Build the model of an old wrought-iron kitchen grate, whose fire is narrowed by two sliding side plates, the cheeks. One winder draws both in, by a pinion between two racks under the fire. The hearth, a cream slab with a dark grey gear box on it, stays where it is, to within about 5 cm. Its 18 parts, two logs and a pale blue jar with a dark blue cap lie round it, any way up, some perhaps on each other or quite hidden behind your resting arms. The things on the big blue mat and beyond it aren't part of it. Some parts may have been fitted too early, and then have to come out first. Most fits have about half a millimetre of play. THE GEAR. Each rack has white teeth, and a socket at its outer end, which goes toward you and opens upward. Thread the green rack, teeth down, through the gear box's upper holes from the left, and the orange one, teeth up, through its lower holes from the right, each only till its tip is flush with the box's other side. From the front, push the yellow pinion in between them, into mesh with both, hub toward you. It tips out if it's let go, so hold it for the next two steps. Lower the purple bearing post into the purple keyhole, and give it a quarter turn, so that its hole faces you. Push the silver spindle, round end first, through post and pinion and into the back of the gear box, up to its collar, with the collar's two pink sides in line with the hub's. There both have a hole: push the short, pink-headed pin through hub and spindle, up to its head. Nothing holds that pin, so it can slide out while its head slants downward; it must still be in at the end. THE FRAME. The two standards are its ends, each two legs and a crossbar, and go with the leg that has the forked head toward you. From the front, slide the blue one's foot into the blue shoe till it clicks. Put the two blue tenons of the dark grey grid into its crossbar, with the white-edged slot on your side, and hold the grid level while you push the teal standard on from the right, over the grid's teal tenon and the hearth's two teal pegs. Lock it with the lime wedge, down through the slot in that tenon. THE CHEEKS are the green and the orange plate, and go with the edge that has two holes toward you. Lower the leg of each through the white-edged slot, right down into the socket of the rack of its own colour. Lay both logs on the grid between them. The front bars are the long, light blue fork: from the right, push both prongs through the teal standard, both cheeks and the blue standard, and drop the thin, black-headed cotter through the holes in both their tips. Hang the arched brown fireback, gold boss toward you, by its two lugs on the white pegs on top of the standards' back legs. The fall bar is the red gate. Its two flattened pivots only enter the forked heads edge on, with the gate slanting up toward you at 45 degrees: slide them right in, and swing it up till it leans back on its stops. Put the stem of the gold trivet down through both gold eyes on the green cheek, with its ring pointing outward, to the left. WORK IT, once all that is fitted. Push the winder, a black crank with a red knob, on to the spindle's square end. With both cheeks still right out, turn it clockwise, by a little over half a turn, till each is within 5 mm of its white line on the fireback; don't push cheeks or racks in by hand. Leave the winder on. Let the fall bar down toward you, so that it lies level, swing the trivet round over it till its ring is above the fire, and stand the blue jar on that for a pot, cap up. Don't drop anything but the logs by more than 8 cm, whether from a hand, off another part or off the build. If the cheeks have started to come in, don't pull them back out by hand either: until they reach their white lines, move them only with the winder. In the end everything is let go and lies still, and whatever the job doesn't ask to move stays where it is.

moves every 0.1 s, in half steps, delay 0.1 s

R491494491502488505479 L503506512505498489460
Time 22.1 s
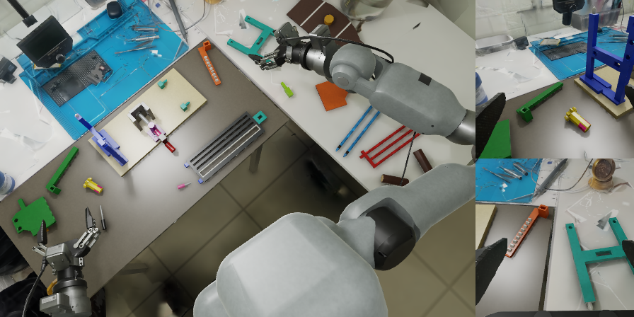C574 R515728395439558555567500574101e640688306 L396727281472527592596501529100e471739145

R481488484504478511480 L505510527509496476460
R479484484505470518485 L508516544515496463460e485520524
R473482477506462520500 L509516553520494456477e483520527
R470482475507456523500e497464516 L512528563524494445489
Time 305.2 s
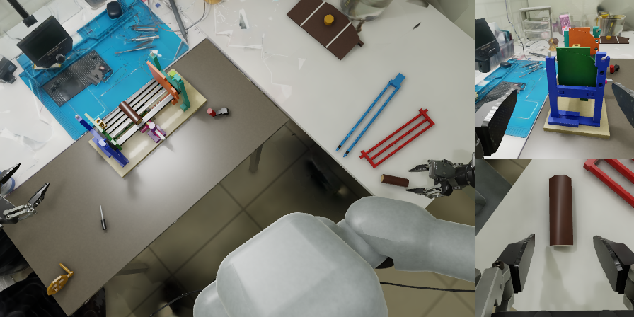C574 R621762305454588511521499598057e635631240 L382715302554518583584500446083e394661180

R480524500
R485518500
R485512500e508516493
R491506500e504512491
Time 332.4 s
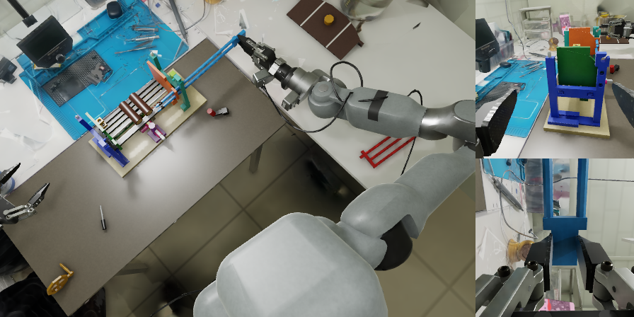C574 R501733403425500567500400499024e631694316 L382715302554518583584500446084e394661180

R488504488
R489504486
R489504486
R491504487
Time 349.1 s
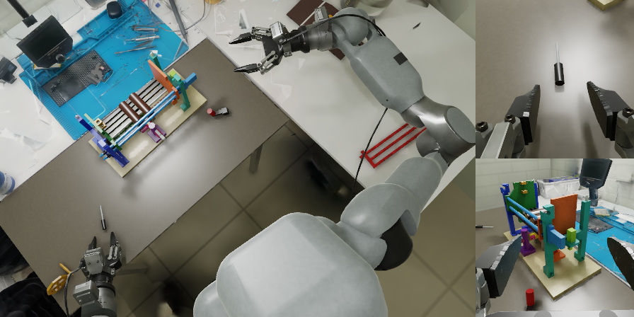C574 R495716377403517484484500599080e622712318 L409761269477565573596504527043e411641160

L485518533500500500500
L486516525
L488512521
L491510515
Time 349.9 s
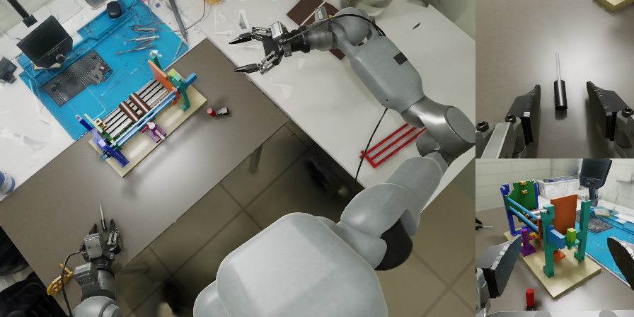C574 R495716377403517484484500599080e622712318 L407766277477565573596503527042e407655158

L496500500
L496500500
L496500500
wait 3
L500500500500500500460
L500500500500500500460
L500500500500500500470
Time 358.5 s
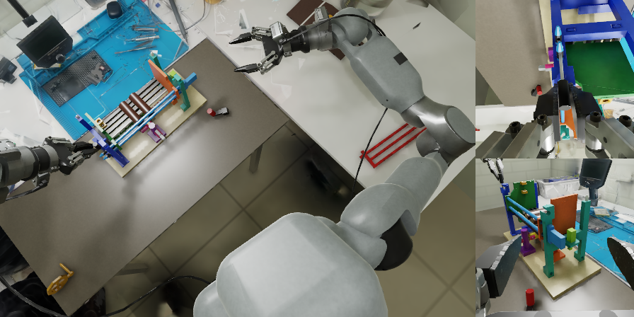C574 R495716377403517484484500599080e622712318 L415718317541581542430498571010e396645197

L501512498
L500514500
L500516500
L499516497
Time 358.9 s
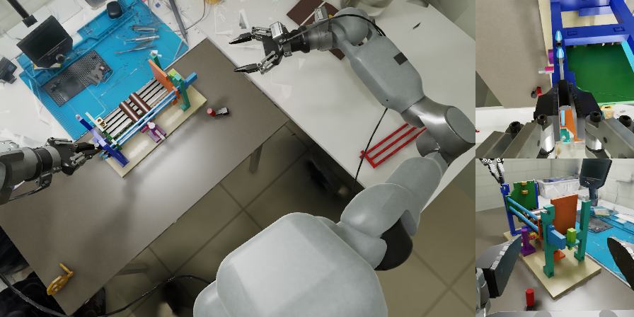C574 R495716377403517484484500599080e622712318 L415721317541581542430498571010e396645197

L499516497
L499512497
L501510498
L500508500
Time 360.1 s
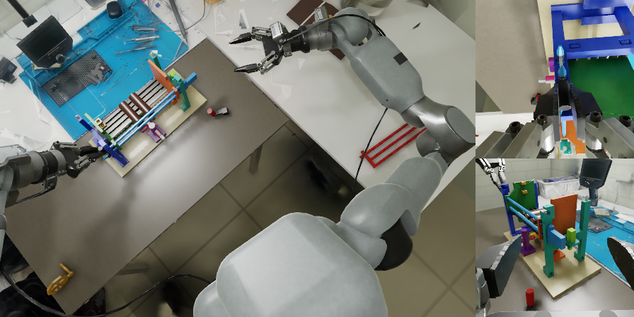C574 R495716377403517484484500599080e622712318 L415727317541581542430498571010e395647198

L498506499
hold
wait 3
L500502500499500502524
L500500500499500502524
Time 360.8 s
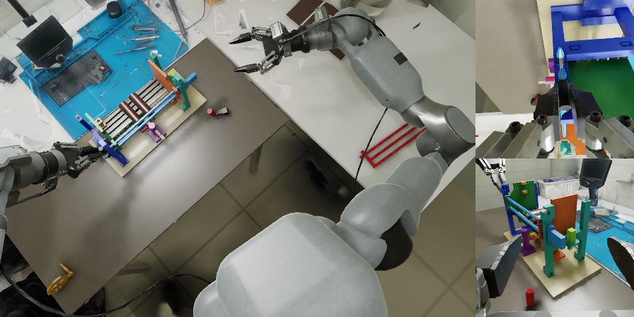C574 R495716377403517484484500599080e622712318 L415727317541581542430498571011e395646198

L501500498500500500519
L500498500500500500505
hold
hold
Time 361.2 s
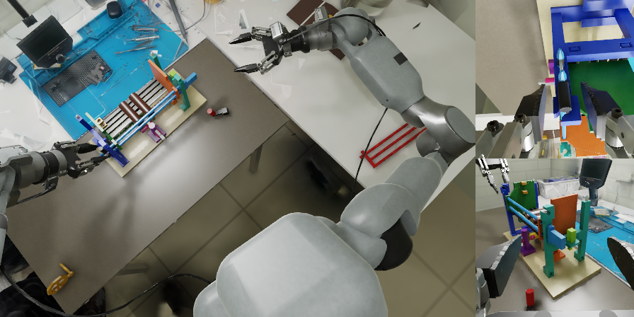C574 R495716377403517484484500599080e622712318 L415728317541581542430498571032e395646198

hold
L495492496
L493484492
L485474489
L483470485
L480468486
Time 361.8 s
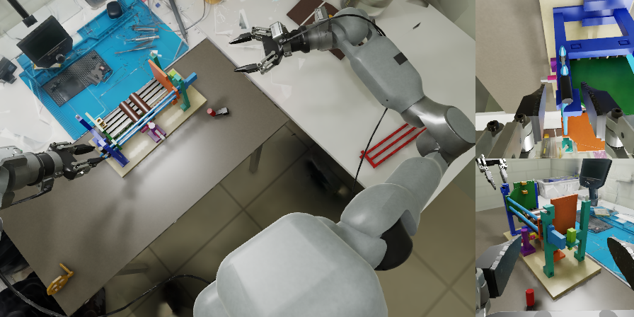C574 R495716377403517484484500599080e622712318 L414724315541581542430499572032e396645196

L481468484
L486480491
L492494498
L496502498
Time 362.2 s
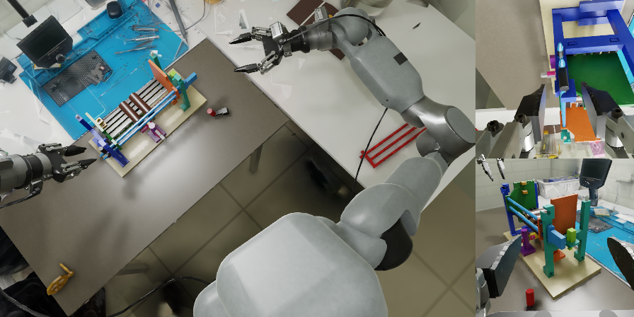C574 R495716377403517484484500599080e622711318 L411719313541581542430498571032e396645193

hold
R516506512505506494490 L494498499501488494540
R536510523509510486490 L490496502503476488540
R558512536516514481493 L491490505507464481535
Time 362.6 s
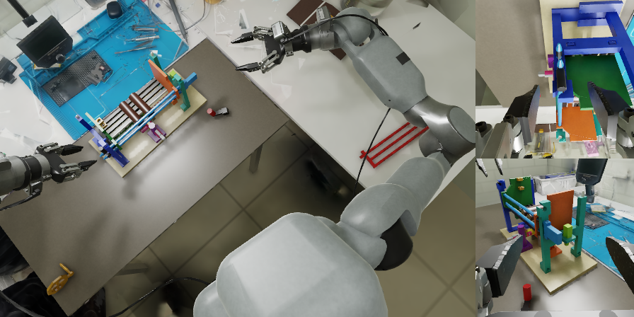C574 R498717379403521487487498599075e624708317 L410719313540580545426500567054e396646191

R571514546520518476500 L494484504509456476517
R588520557521522470500 L492482503511446472507
R599524562521522465500 L493482501513440468500
R605530564516518461500 L495484496505440465500
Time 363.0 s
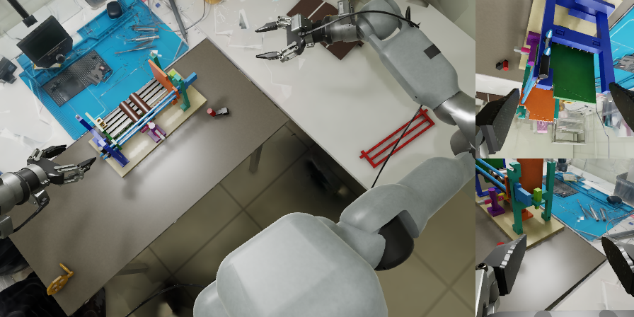C574 R515720391408539506500486599071e633693313 L407716314534569564407513535079e396655179

R603536563513516458500 L495490491499442460500e515540445
R607538570509512458500e496514503 L493492490493444457500
R607542570504508458500 L488498483487446457500
R590524577501508470500 L488502483484450455500
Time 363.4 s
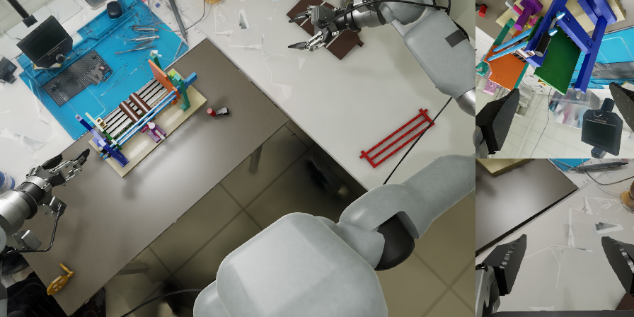C574 R538729404428567518502477597071e635682313 L404713313522562576410543491079e399664168

R593522581498504466500 L487504485481450451500
R586528580494504471500 L483506483479452450500
R579528581491504476500 L481506480477456450500
R576530573490504480500e445462561 L476506480476456447500
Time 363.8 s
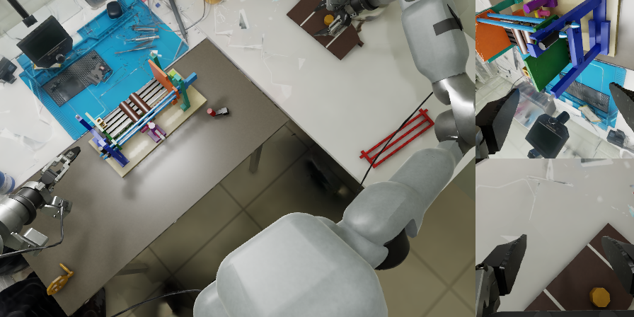C574 R558737419447583517498479598071e624694323 L403714309519565573442568455079e400665166

R570530568489506482500 L475506482476458447500
R570530559491506481500 L475506482478460443500
R560524550492504485500 L471508482479460442500e495508506
R547518537493504488500 L467510485480462440500e494510508
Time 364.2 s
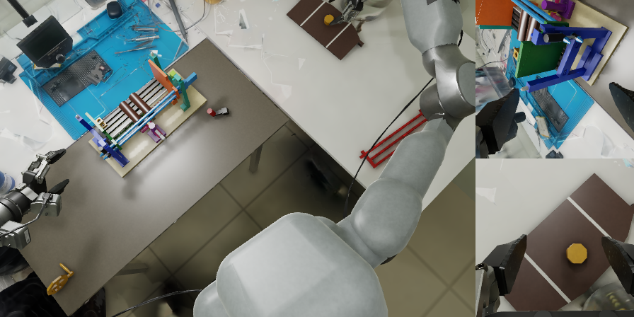C574 R570744431458590512497486599071e613685335 L400715305527568568490573432079e399663167

R547514531494506489500 L468508487482464439500
R534512522495504491500 L463508489484466435500
R534512518496502489500 L460508490487470434500
R522506510498502495500 L456514490493474435500
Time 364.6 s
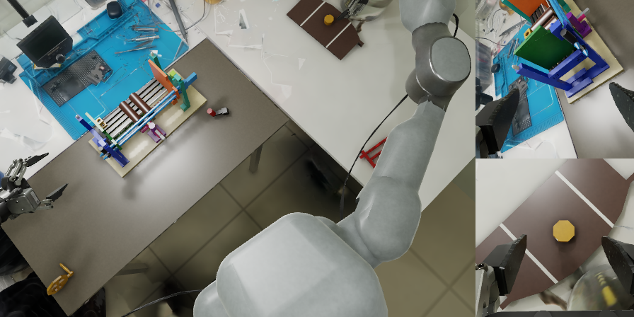C574 R577746437464593509498490599071e602677341 L395714303542559569540556428079e398664169

R518502504 L457514493497476435500e491518515
R506500501 L458518491497478441500
L460512495499480446500
L469508496500486453500
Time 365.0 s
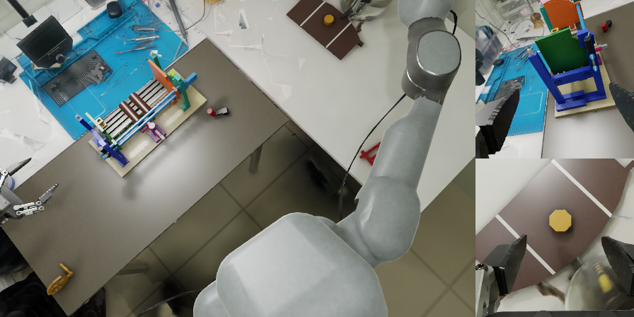C574 R579747438466593509500490600071e598675343 L388714303553537576572529437079e397667172

L474514494498488462500
L480514495498490471500
L486512496498492475500
L490508498498494481500
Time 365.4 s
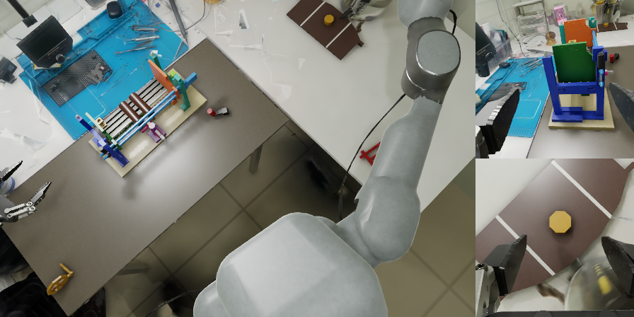C574 R579747438466594509499490600071e598675343 L383714302554522581582508443079e395668175

L492508498499496484500
L496504500500498491500
L498506499
hold
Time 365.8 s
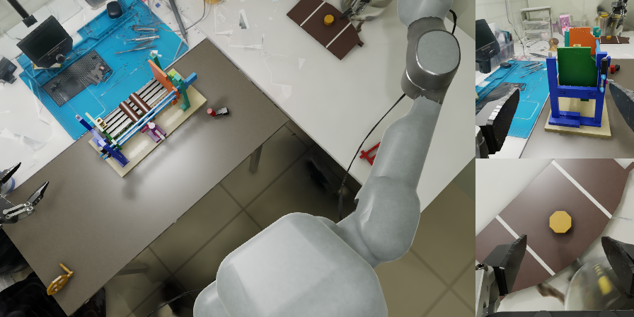C574 R579747438466594509499490600071e598675343 L382715302554517583584501445079e395669176

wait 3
R496518500501500498490
R491536500501500498490
R488548497501500498493
R487548499502502496500
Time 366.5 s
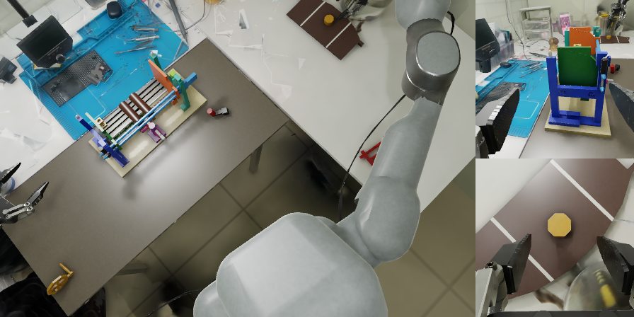C574 R577750438466593510499489599062e599676343 L382715302554518583584501445079e395669176

R500500500500500500500
R500500500500500500500
R500490518505506503500
R497506501
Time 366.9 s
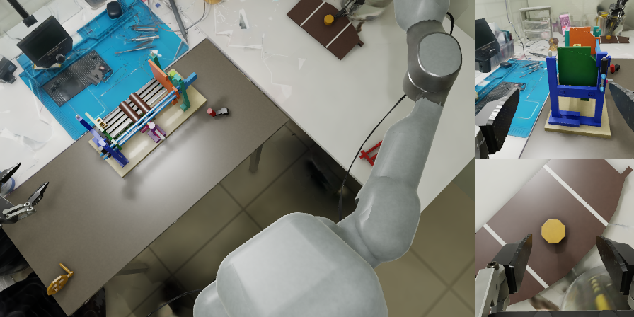C574 R576750440465593512501487599061e600676343 L382715302554518583584501445079e395669176

hold
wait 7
R506498496
R511496492496498498500
R511494490
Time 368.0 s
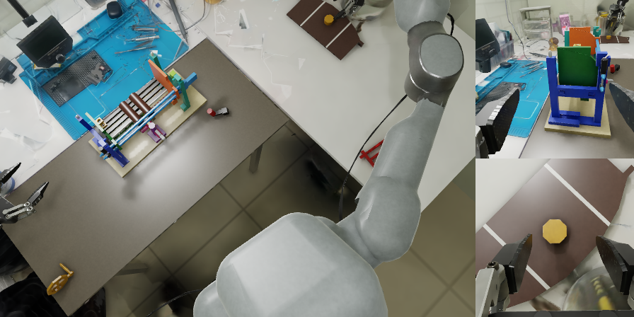C574 R576751439466593512500488599061e601676342 L382715302554518583584501445079e395669176

R512494493497500496500e503492499
R513494491
R510496493
R506498496
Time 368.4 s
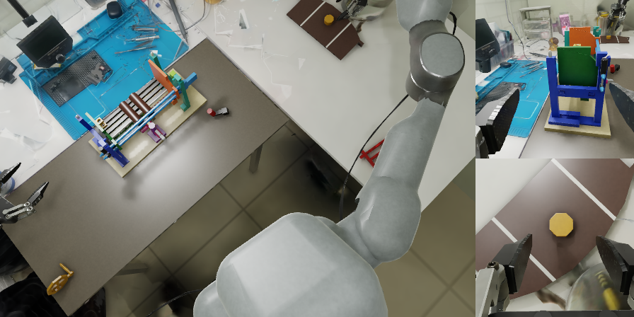C574 R578750438467594510500489599061e601675342 L382715302554518583584501445079e395669176

hold
Re492496503
Re491496505
hold
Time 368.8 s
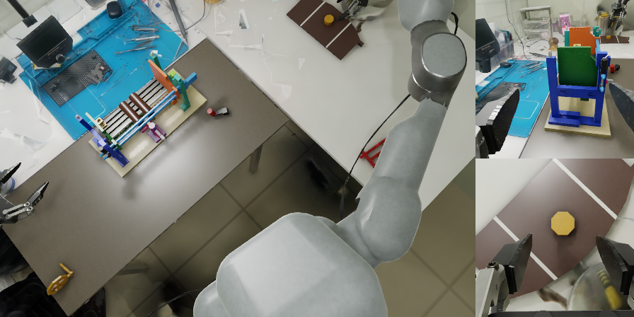C574 R578750437467594510500490599061e602675342 L382715302554518583584501445079e395669176

hold
hold
R493520501
R486540502
R487552500
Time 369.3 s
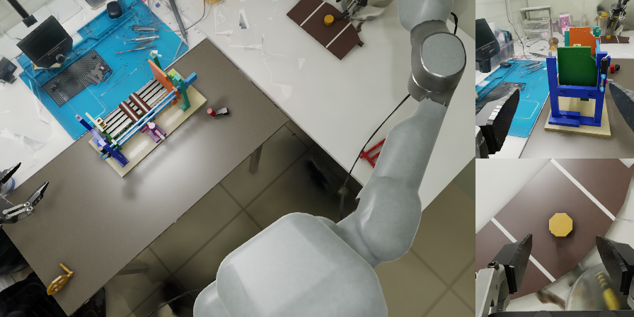C574 R577752438467594510500489599061e601675342 L382715302554518583584501445079e395669176

R488548501
R487536505
R488530503
R490520502
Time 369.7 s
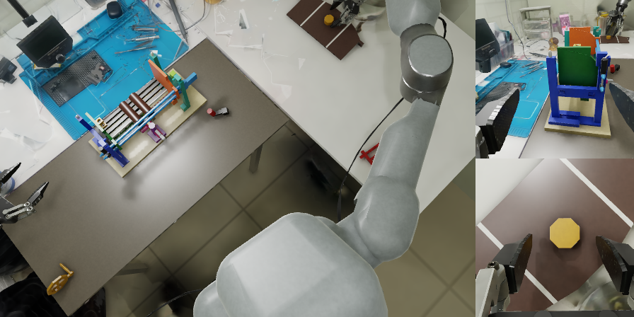C574 R575760438468594510499490599061e598679343 L382715302554518583584501445079e395669176

R493514501
R493506501
R495502502
R495500502
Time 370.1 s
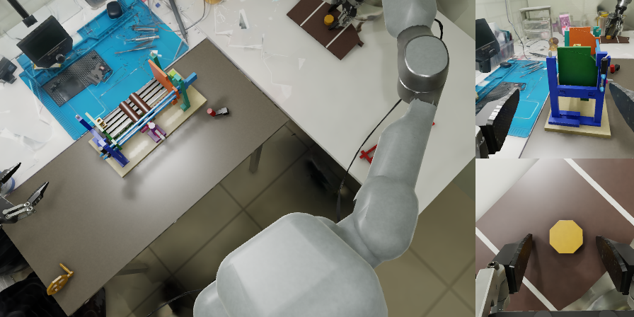C574 R575763438468594510499490599061e597680344 L382715302554518583584501445079e395669176

R496500500
R496498500
R496498500
hold
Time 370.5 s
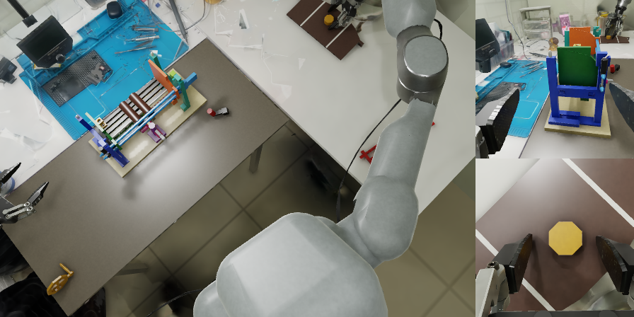C574 R574763438468594510499490599061e597680344 L382715302554518583584501445079e395669176

hold
hold
R500500500500500500460
R500500500500500500460
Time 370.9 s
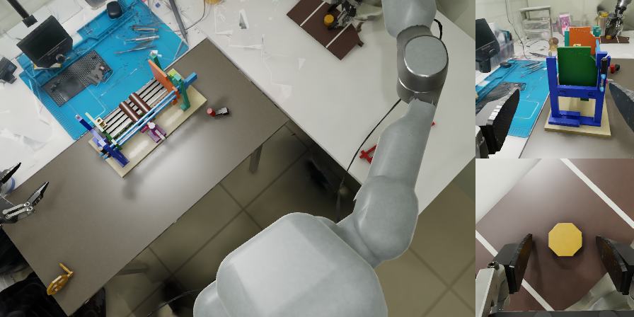C574 R574763438467594510500490599056e597680344 L382715302554518583584501445079e395669176

R500500500500500500460
R500500500500500500469
R500500500500500500474
R500500500500500500473
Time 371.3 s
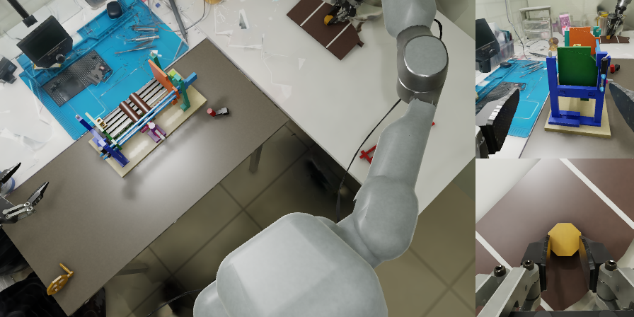C574 R574763438467594510500490599028e598680343 L382715302554518583584501445079e395669176

R500500500500500500473
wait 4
R492478494
R485456491
R461436480506496501490
R439430465509492500490
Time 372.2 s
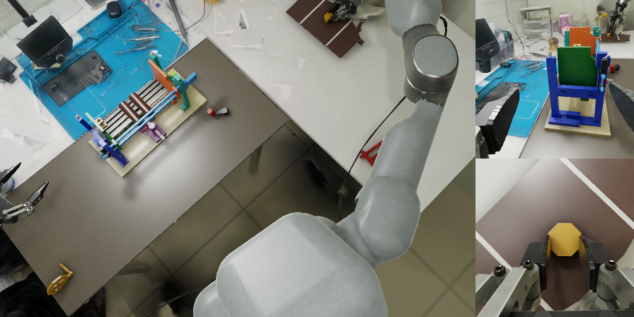C574 R572757437468594511501489599028e602677341 L382715302554518583584501445079e395669176

R412432452519484502490
R393436450528478502490
R390440442530476503490
R384436441531474504490
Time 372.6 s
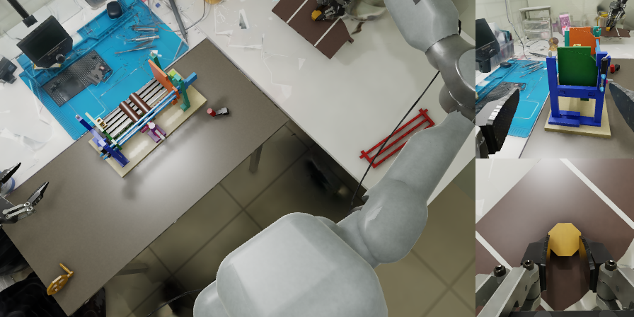C574 R557745429466592522493475596028e618672332 L382715302554518583584501445079e395669176

R391438440530476501490
R393438441530476501490
R393438441531474499490
R396440443532476497490
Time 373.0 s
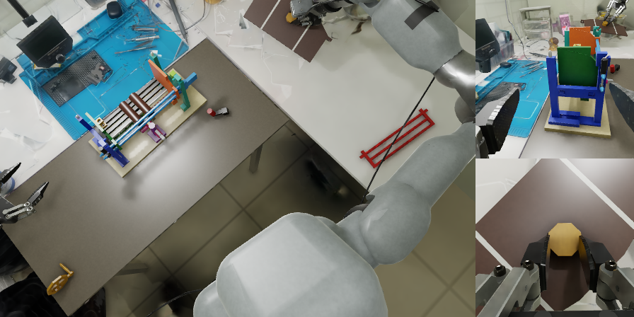C574 R537733419462585536478454586028e625672326 L382715302554518583584501445079e395669176

R395440442532476497490
R398442439530474496490
R396442438529474494490
R394442439532474493490e476502524
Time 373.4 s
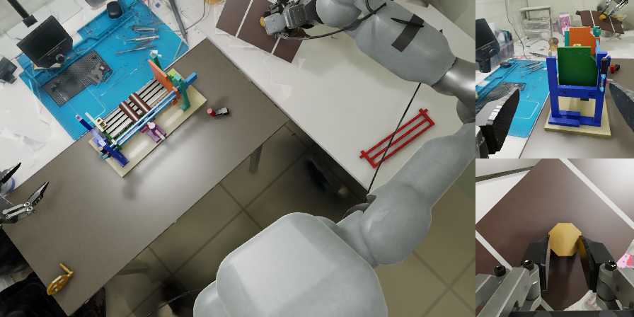C574 R517722408458578547463438569028e624672326 L382715302554518583584501445079e395669176

R394442439532474493490e469502529
R398450435528474491490
R399448437528474491490
R398446439530474492490
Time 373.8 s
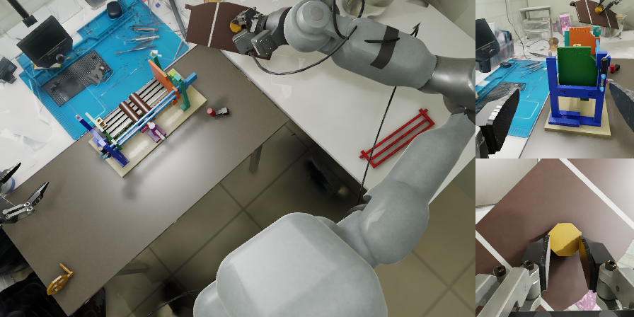C574 R496711397454569556449428547028e617670332 L382715302554518583584501445079e395669176

R398450439533474491490
R399456437531472490490
R397462437530472492490e433490535
R396462438531472495490e429494533
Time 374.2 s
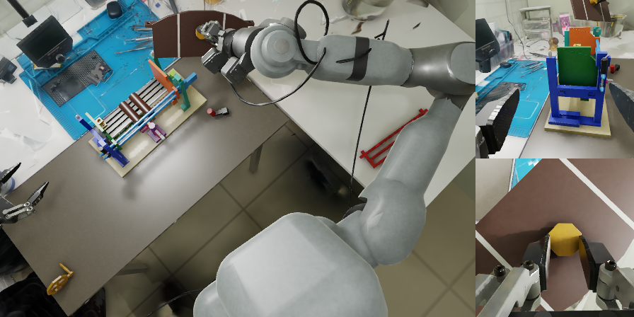C574 R475700386447559561438424518028e605665339 L382715302554518583584501445079e395669176

R392474434528470497490
R392478439528470497490
R396496443527468499490
R400506445526468501490e442518519
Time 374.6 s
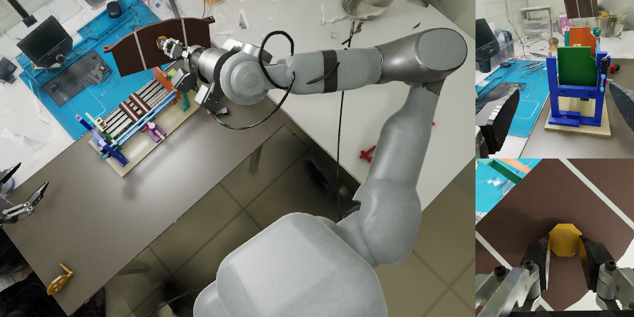C574 R453694373435546560436424488028e591663345 L382715302554518583584501445079e395669176

R415520456522472501490e450530518
R418520458518474504490
R433518469515478505490
R440522472512480503490
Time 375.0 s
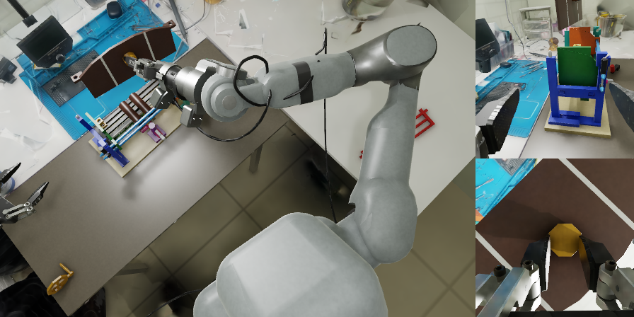C574 R435696364422535552443427463028e581667348 L382715302554518583584501445079e395669176

R454518481510484502490
R462514482508486502490
R468510487508490502490e480520504
R472508489506492501490e483520503
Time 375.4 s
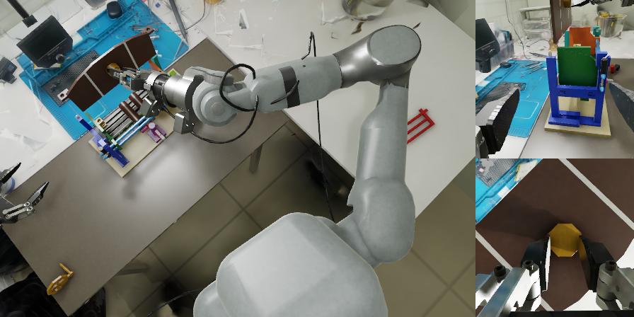C574 R425699359416530545449429451028e576669349 L382715302554518583584501445079e395669176

R485504493
R496496500
R497494501
R497496501
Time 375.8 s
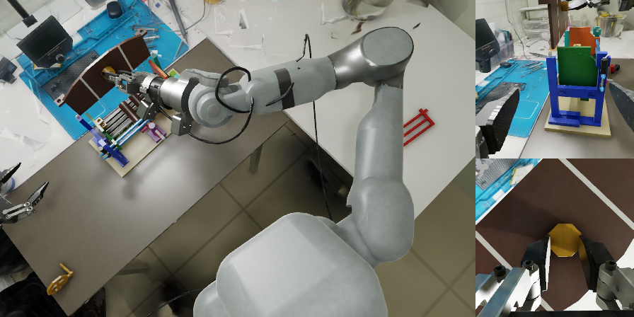C574 R423700358415530543450430449028e574671349 L382715302554518583584501445079e395669176

R498496499
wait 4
R503504499
R507508499497500501490
R507512499
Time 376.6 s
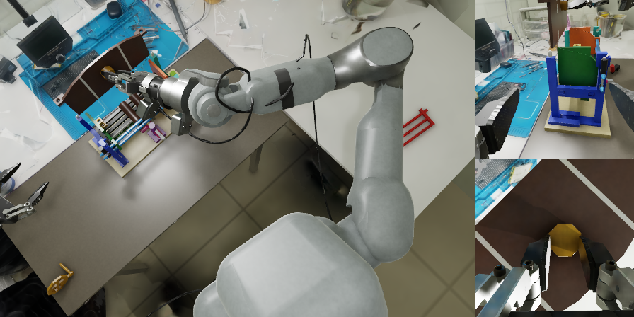C574 R423700358414529543451430449028e574672349 L382715302554518583584501445079e395669176

R504514500
R503512499
R502514501
R502516501
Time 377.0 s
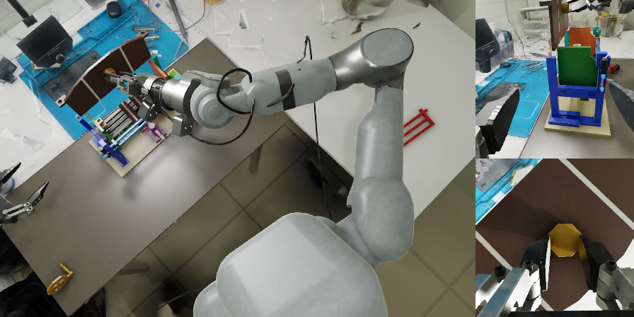C574 R423702358414529542451429449028e575673349 L382715302554518583584501445079e395669176

R504516502
R504514502
R502512501
R502512501
